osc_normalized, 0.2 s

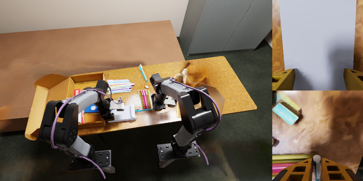R 246 -153 44, -2 8 -100, -100 0 2, 8. L 245 105 41, -1 -31 -95, -100 1 1, 60. Camera -128 -14 854, 53 -3 -85, -10 -99 -2

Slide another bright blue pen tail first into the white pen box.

[0.000, 0.002, 0.001, 0.002, -0.003, -0.003, 0.95, 0.000, 0.001, 0.003, 0.000, 0.000, 0.000, -0.30]
